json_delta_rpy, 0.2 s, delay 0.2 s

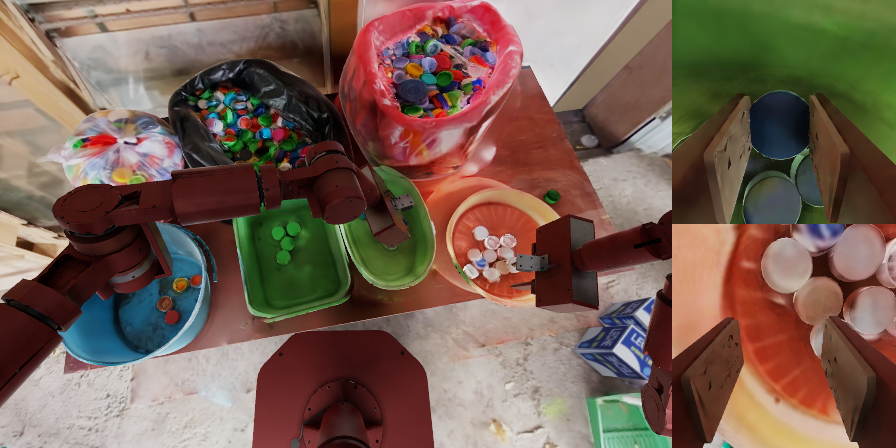R 351 -344 57, 4 14 -99, 97 -23 0, 35. L 468 -125 39, -1 -51 -86, -95 -27 17, 23. Base. Head 0 68. Camera 226 5 669, 36 1 -93, -1 -100 -1

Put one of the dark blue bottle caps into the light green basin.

{"right": {"rotation": {"roll": -0.1, "pitch": 0.0, "yaw": 0.1}, "grip": 0.46}, "left": {"position": {"x": -1.6, "y": -1.6, "z": -0.3}, "rotation": {"roll": -0.2, "pitch": 0.0, "yaw": 0.0}, "grip": 0.46}}
